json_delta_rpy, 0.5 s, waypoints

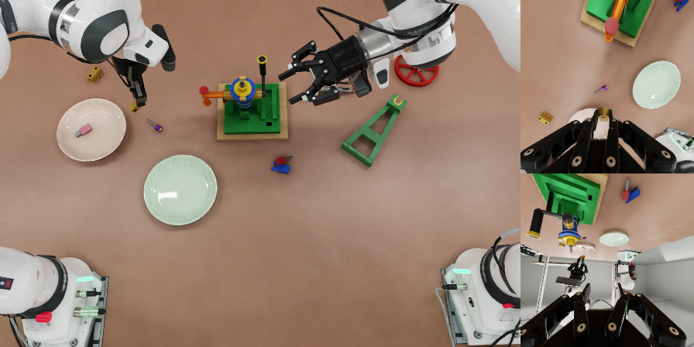R 392 -43 284, -31 90 -31, -94 -34 -4, 60. L 447 328 164, -18 13 -98, -92 -37 12, 25. Camera -66 13 1039, 33 1 -94, -2 -100 -2

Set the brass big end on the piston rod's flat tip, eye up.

{"right": {"position": {"x": 58.9, "y": 26.8, "z": -6.0}, "rotation": {"roll": 16.2, "pitch": -32.1, "yaw": 9.8}, "grip": 0.67}, "left": {"position": {"x": 4.8, "y": -149.0, "z": 88.7}, "rotation": {"roll": -30.5, "pitch": -16.3, "yaw": -9.4}, "grip": 0.00}}
